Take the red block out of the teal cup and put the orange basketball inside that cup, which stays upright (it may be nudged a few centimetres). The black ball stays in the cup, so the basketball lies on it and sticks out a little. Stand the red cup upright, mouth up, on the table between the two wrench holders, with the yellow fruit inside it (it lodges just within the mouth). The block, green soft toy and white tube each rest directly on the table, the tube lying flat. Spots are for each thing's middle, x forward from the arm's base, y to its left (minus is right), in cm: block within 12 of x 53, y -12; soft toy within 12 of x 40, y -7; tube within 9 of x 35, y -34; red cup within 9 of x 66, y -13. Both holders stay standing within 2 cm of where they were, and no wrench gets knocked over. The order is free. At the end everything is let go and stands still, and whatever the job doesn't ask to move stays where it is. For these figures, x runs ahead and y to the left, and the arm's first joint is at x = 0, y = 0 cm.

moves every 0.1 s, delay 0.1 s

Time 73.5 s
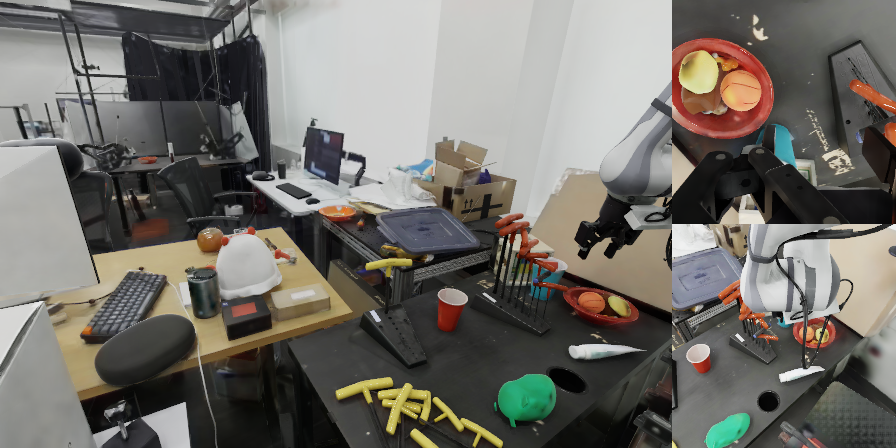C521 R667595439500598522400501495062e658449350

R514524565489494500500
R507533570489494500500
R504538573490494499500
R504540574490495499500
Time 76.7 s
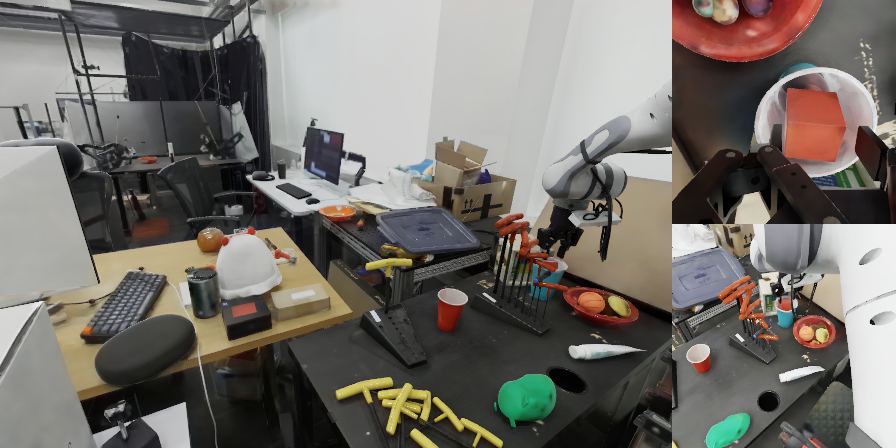C521 R673620484498600505401499483057e663494380

R502517501
R502516502
R502515503501499499493
R502514503501499499493
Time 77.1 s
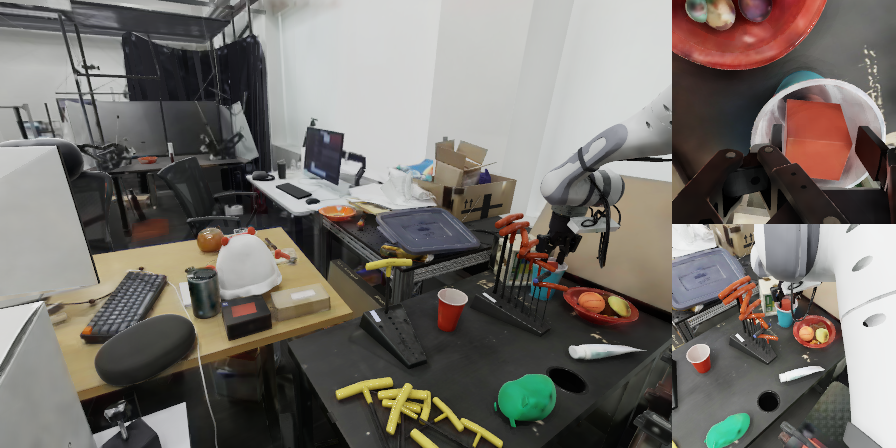C521 R673625483498600503401499483056e663498380

R502509504502499499495
R502506504
R502502505
R502501505
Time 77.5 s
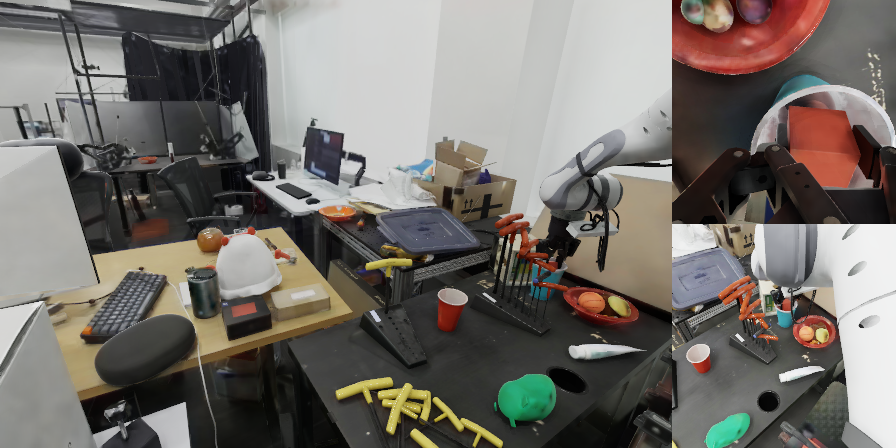C521 R673628483498600503402499483050e663500381

R502501505
R501501504
R501501504
R501501504
R501501504
R501502503
R501502503
R501502503
R502501503
R502501503
R502501503
R501501503
R501501503
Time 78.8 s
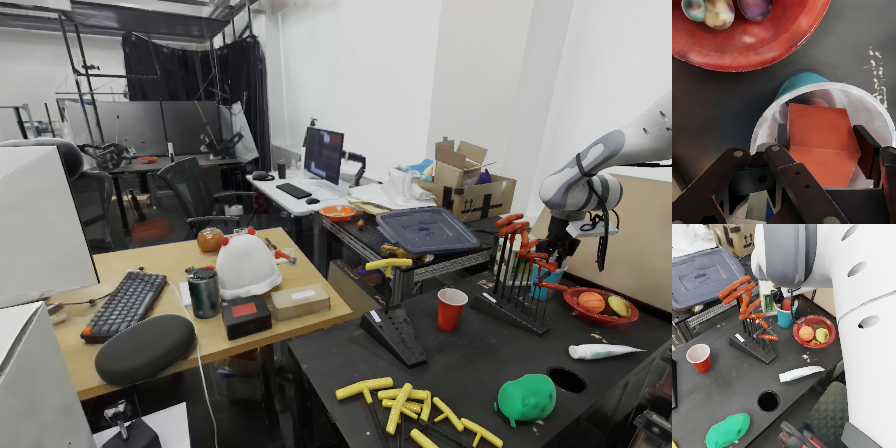C521 R673628484499600504402499483050e663500381

R501501502
hold
hold
hold
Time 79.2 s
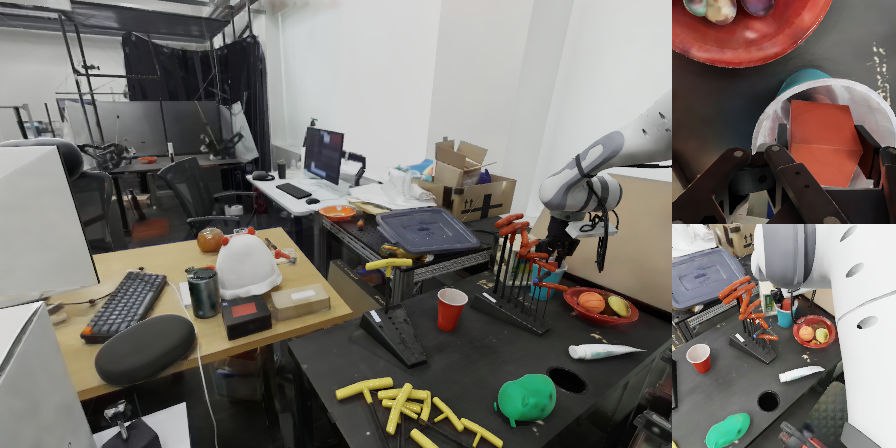C521 R674628485499600505402500482050e663500381

hold
hold
hold
R499499499500501501460
R499499499500501501460
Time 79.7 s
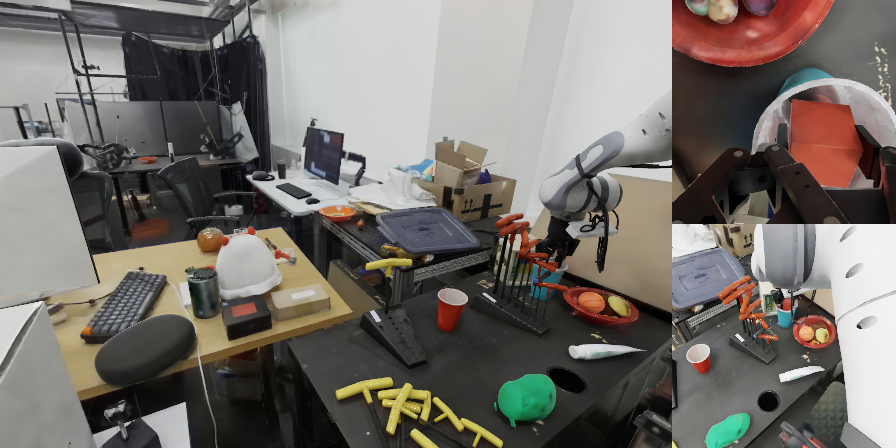C521 R674628485499600505402500482049e663500381

R499499499500501501460
R499499499500501501460
R499499499500501501460
R499499499
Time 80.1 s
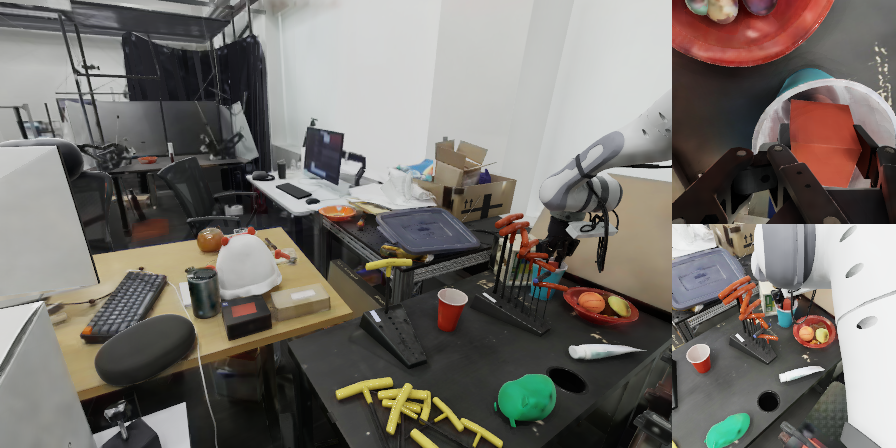C521 R674628485499600505402500482047e663500381

R499500499
R499500499
R499500499
R499499499
R499500499
R500500499
hold
R500487495
R501475491
R501459490
R501445488
R498431479501500501490
R495422469502501501490
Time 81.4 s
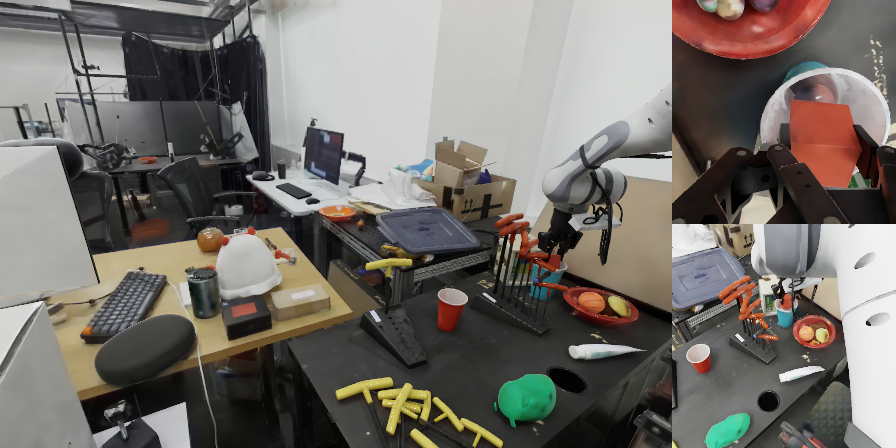C521 R674620485499600507401501483047e663493379

R489429446502501501490
R484439428503501501490
R480450412503500501490
R476456404503500501490
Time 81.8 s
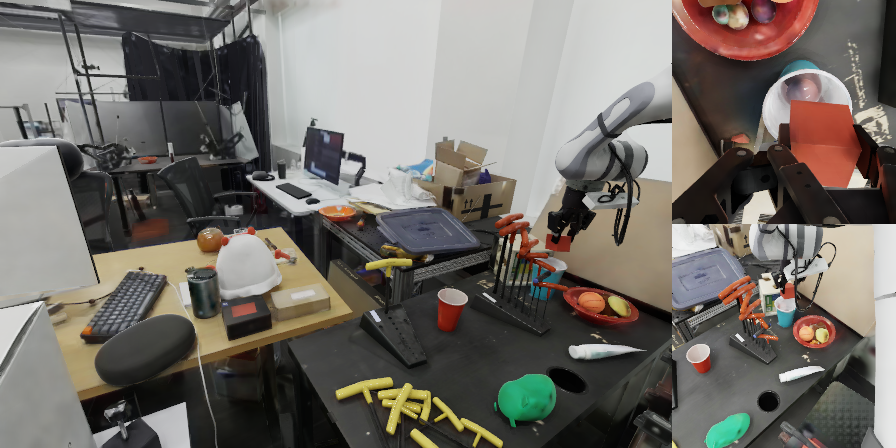C521 R673602477499599512401501484047e662474371

R474457401503500501490
R473456402503500502490
R470457403504500502490
R466460406505500501490
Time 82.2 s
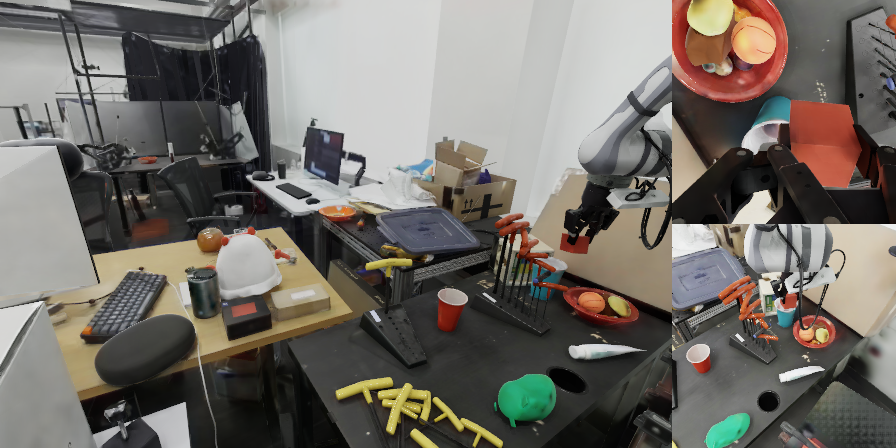C521 R668593454498599515401501485047e660455356

R457470411506500501490
R449479415506501501490
R439495428507502502490
R434508439507502502490
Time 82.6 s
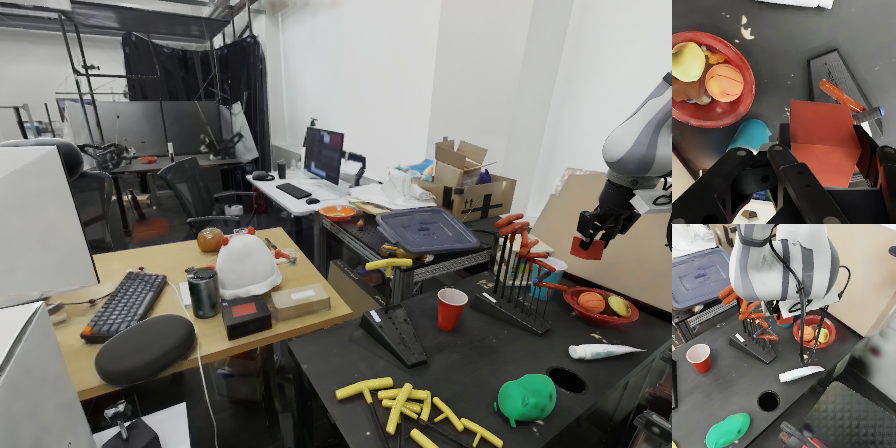C521 R657587432498598521401501486047e656443340

R431522457507502501490
R431532470506502501490
R432541485506501501490
R434548495505501501490
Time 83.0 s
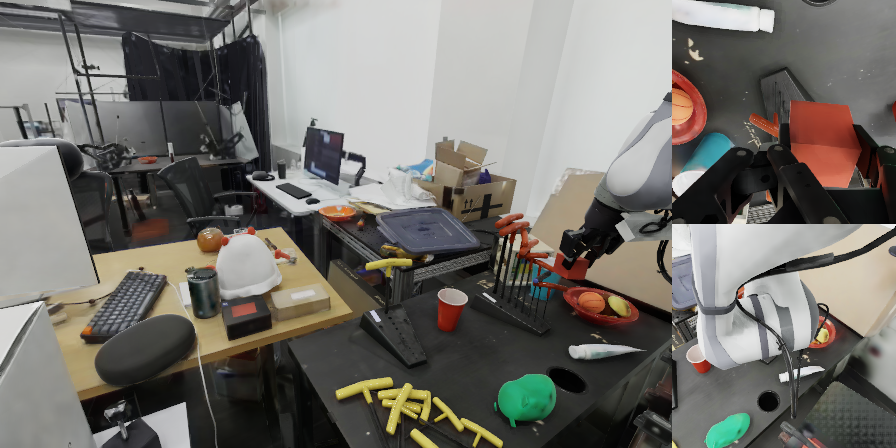C521 R634594417496596529401500488047e646443339

R436555501505501500490
R437558506505502500490
R435559510505502500490
R433560512505502500490
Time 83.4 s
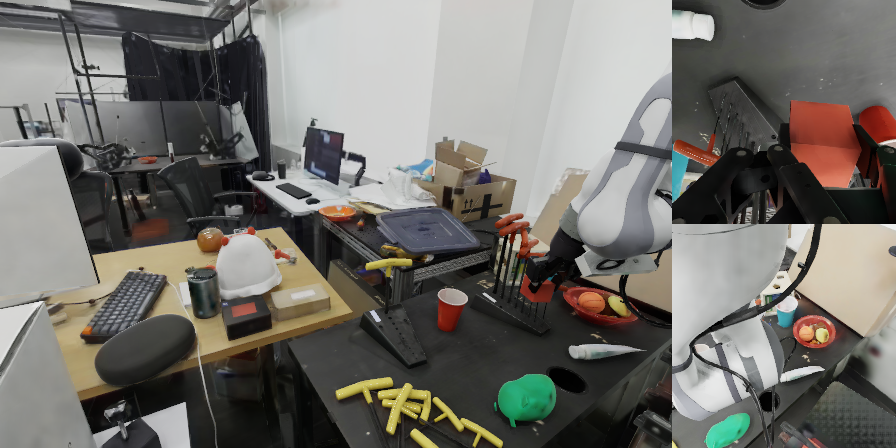C521 R618606414496595532401500488047e632452348

R435561512505502500490
R436562511505502500490
R449559511505501501490
R461555511504501501490
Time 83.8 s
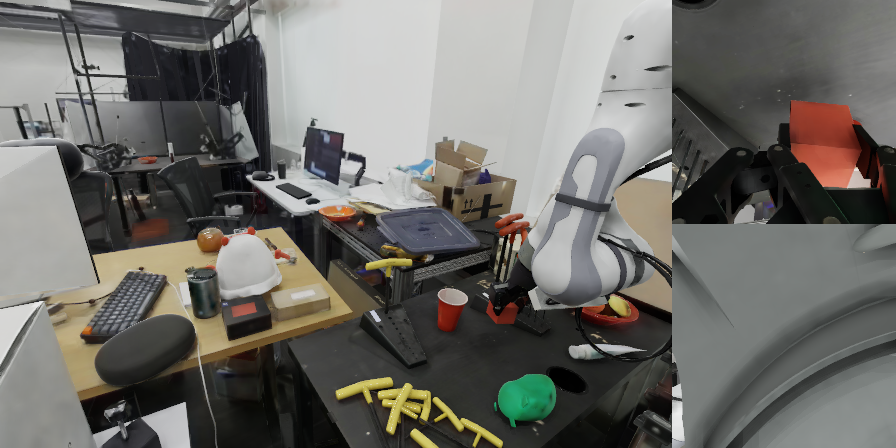C521 R600622414497593536401501489047e614467354

R475551511
R483548510
R487544508
R487542506
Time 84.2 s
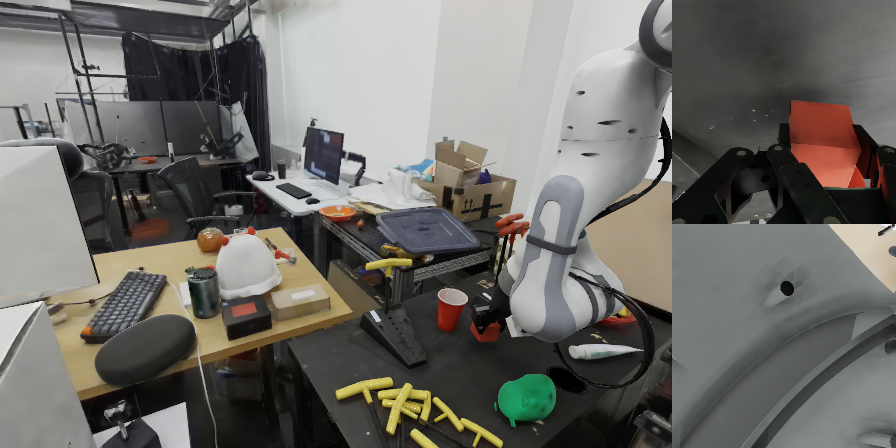C521 R595636416497592538401502489047e605481357

R488534505
R488527504
R489517504
R489510504
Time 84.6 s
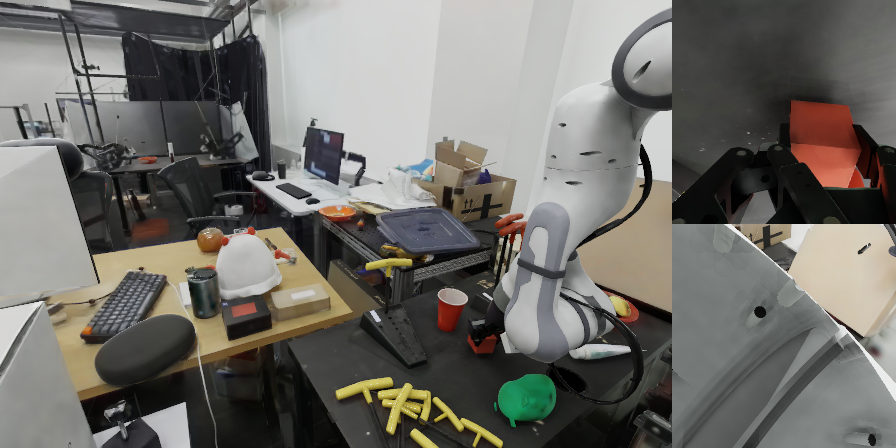C521 R595645416498592539401502489047e603490359

R489506503
R489504503
R490503502499501503524
R491504501499501502524
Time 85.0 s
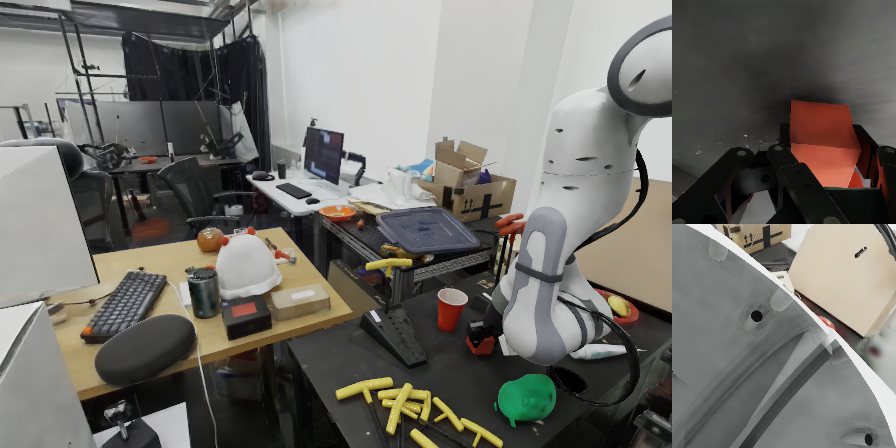C521 R594645417498592539401502489047e603492359

R491504501499501502524e499503500
R491504500499501502517
R491504500499501502508
R491504500
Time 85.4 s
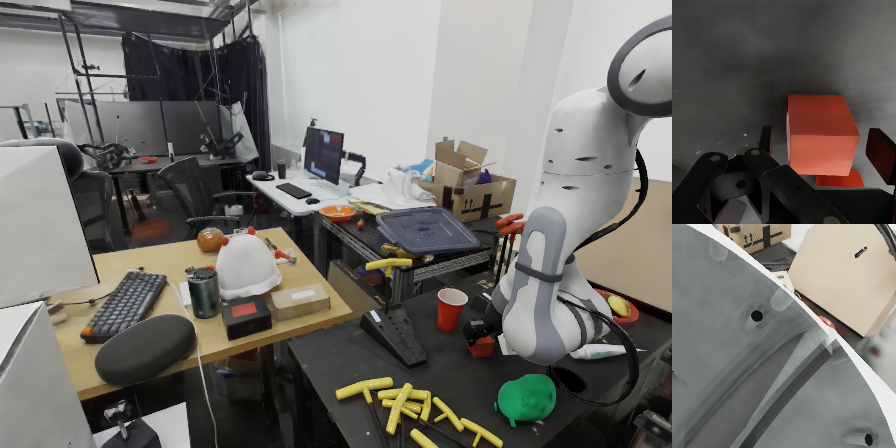C521 R594645417498592540401502490071e603492359

R491504500
R491504500
R492504500
R494504499
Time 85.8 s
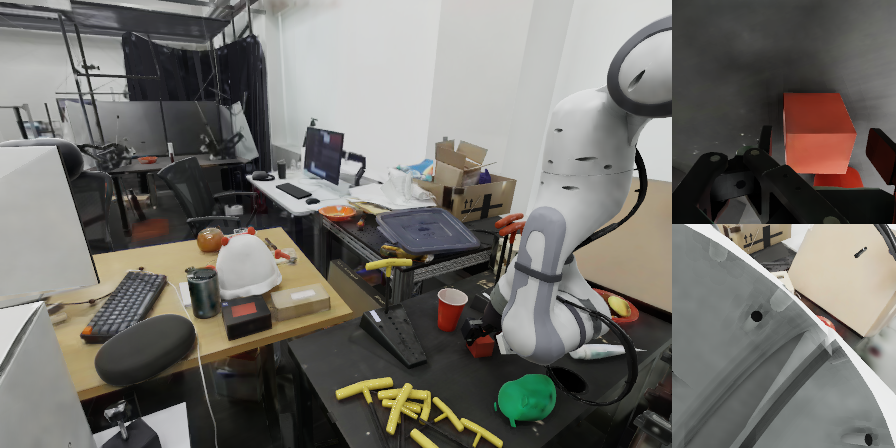C521 R593646417497592540400500490071e602492359

R497504499
R498503499
R499502499
R499502499
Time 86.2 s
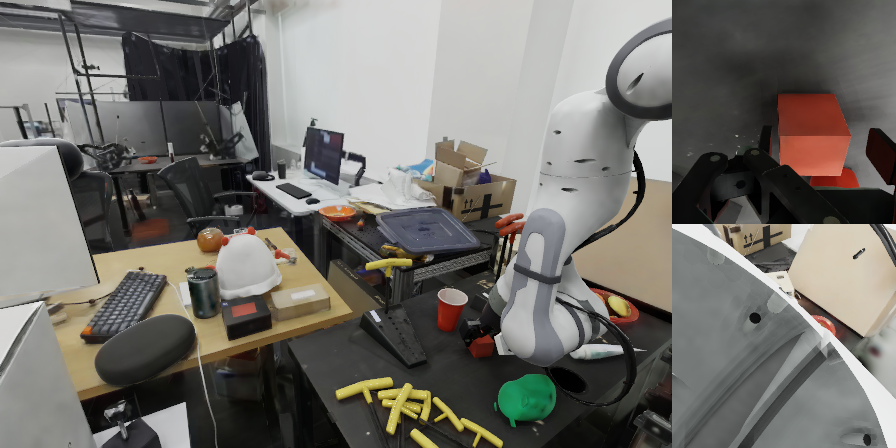C521 R592646417496592540400500490071e602492359

R499501499
R499501499
R499501498
R499502498
R499502498
R499501498
R499501499
R499501499
R499501499
R499501499
R499501498
R499501499
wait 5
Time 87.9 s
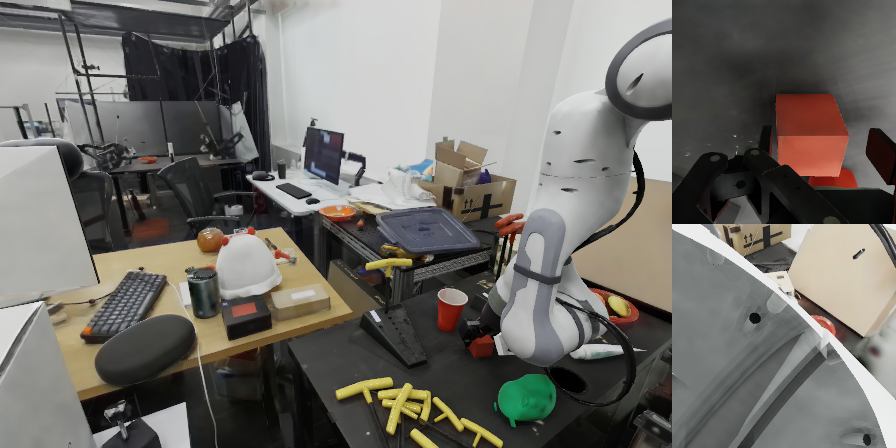C521 R592646417496592539400500490071e602492359

hold
hold
hold
hold
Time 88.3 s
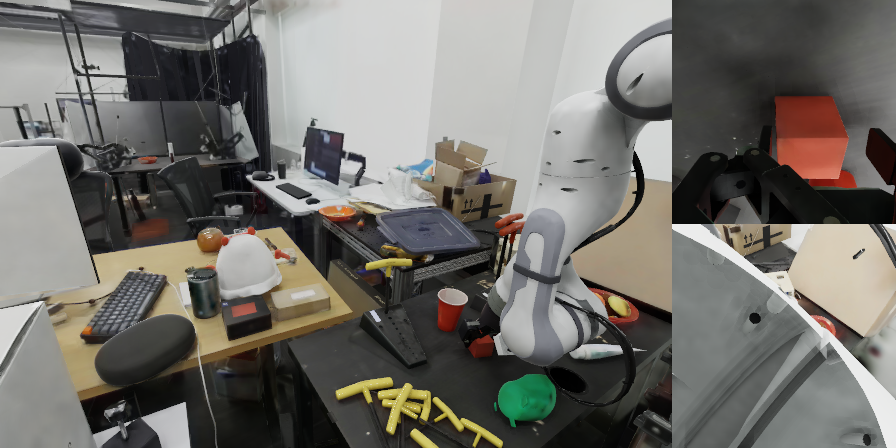C521 R592647417496592539400500490071e602492359

R501484493
R502469487
R510453482500499500500
R518439478499498500500
R539438483497492498500
R557440488495486497500
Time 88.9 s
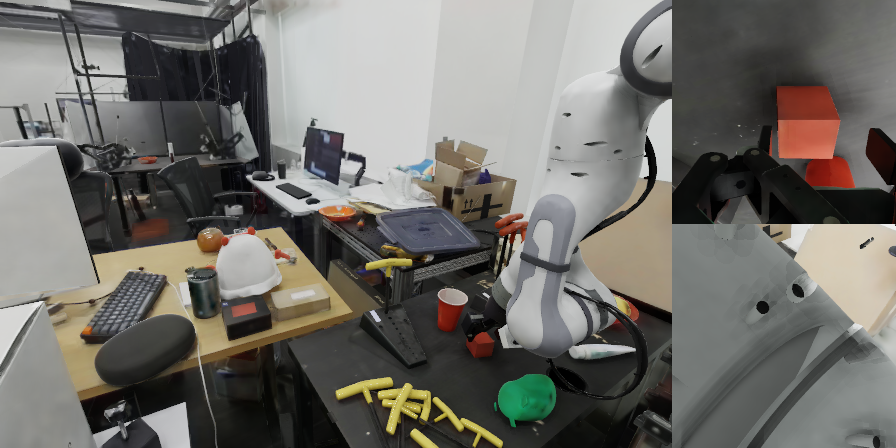C521 R593639415496592539401500489071e605485358

R573448495494481495500
R582454500493480495500
R583458502493479495500
R578459502493479495500
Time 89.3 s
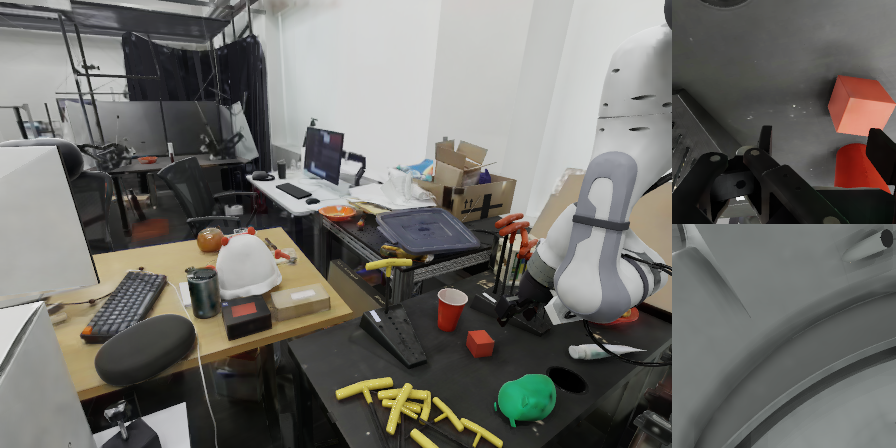C521 R612627416494594533404503473071e621471361

R574460502493478496500
R570460503494478496500
R569460505494477496500
R567462506495478496500
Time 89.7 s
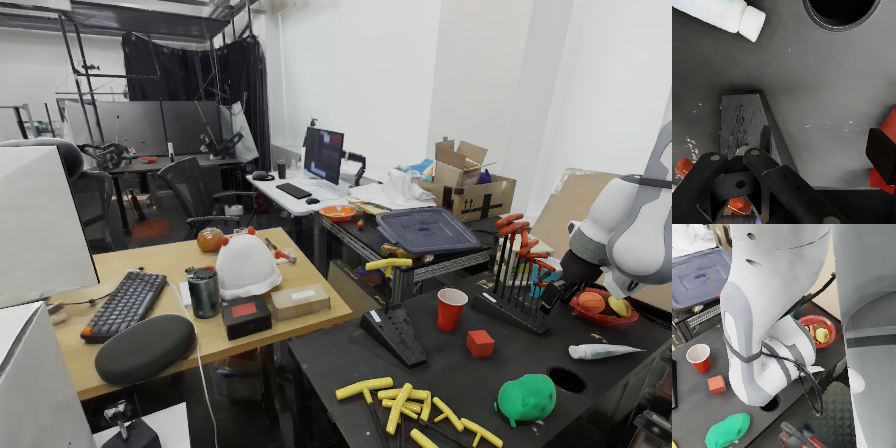C521 R638618418493597523412505452071e649460361

R547469506497483497500
R547474514498482497500
R547479519496479497500
R553485529495475496507
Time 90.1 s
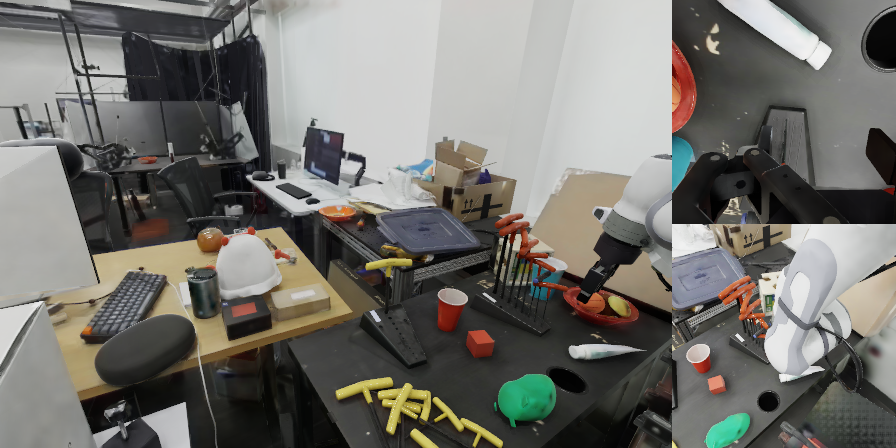C521 R654612420494598517420505440071e669455355

R561490539495474496507
R558501548495473497506
R549513555495473498500
R538526562495474499500
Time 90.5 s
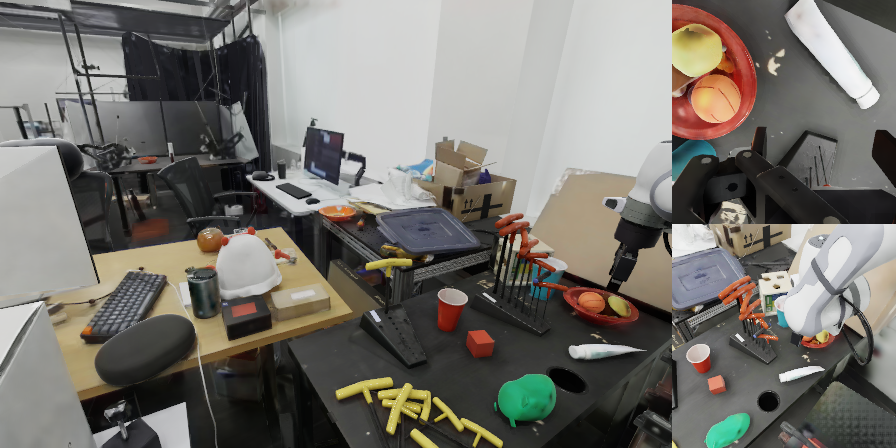C521 R674609428498600508436505423078e683457352

R530535568494475499500
R521537564495478500500
R515537560496481500500
R505527544499486501500
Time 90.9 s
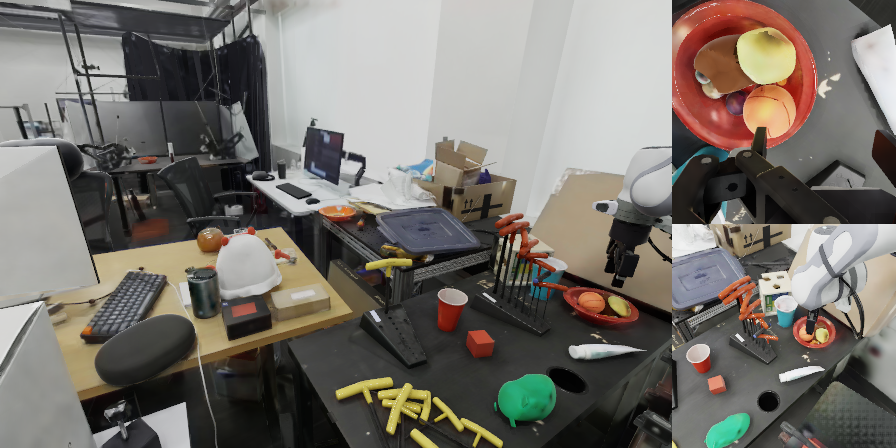C521 R686616443501600500455501411078e690469359

R500517531500491501500
R497508519501494501500
R497502513501496501500
R496499510502496501500
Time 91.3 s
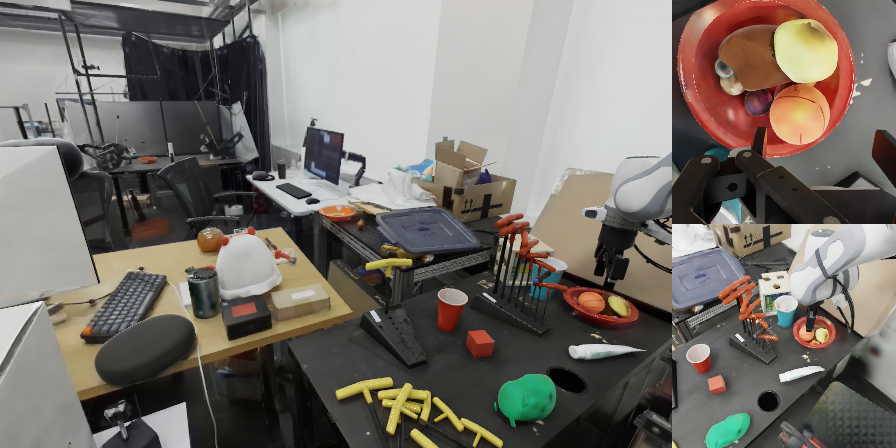C521 R688622450501600498461499408078e692478364

R496498509502496501500
R495498508502496501500
R495498508502497501500
R495498508502497501500
R495498508502497501500
R495498508501497501500
R495498508501497501500
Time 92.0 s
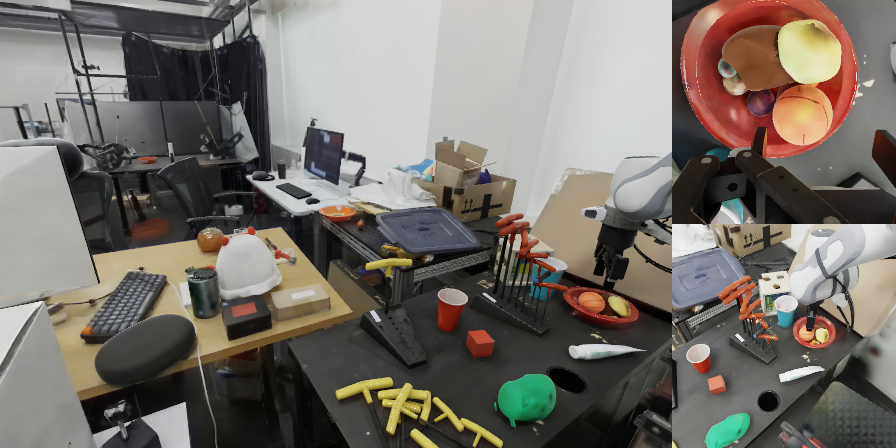C521 R688622450501600499461499408078e692479364

R495499507501497501500
R495500505
R496500504
R496500504
